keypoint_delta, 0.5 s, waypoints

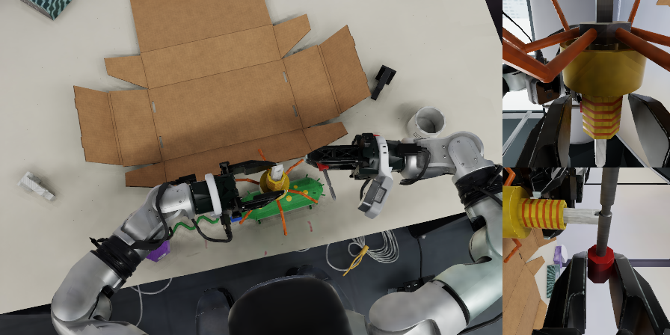R 92 713 218, -100 0 -2, 0 -100 1, 14. L 36 761 198, 96 6 27, -27 4 96, 41. Camera 933, 0 96 27, 100 0 0

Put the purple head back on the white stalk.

R500500500500487500500514500 L471499492498501505501500496
